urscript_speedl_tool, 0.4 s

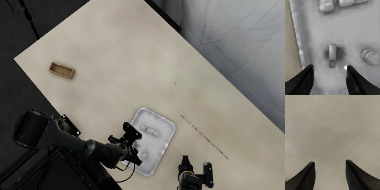R 177 932 -121, 11 99 3, 1 3 -100, 39. L -56 939 -8, 18 97 18, 77 -2 -64, 42. Camera 1023, 0 97 23, 100 0 0

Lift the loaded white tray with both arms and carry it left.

speedl(in_tool([-0.047, -0.057, 0.009, 0.15, -0.02, -0.67]), a=5) # right
rq_move(155) # right
speedl(in_tool([0.065, -0.093, 0.044, -0.14, -0.35, -0.28]), a=5) # left
rq_move(149) # left
